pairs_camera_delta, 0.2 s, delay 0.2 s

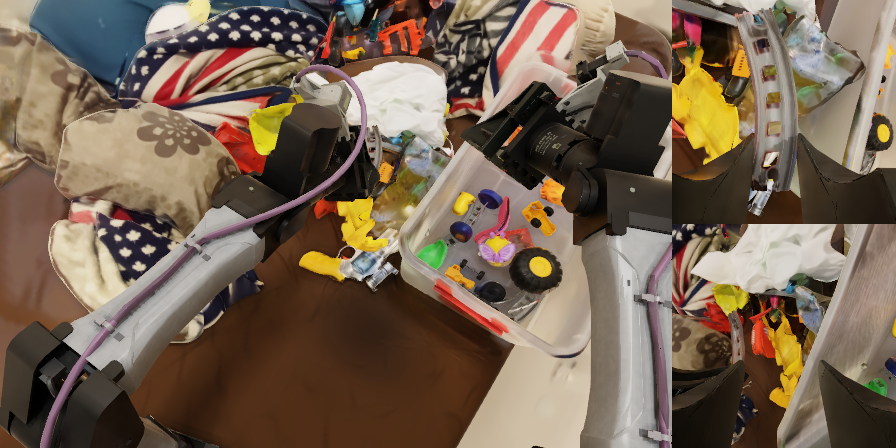R 205 -113 598, -28 -52 81, 76 40 51, 56. L 46 -78 668, 52 -39 76, 84 5 -55, 29. Camera 770, -1 -40 -92

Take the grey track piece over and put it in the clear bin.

R: position x=-37 y=+1 z=-19 rotation rx=+1.5 ry=-5.6 rz=+0.5 grip=-1 | L: position x=+40 y=-17 z=-59 rotation rx=+6.1 ry=+11.4 rz=+5.9 grip=-29
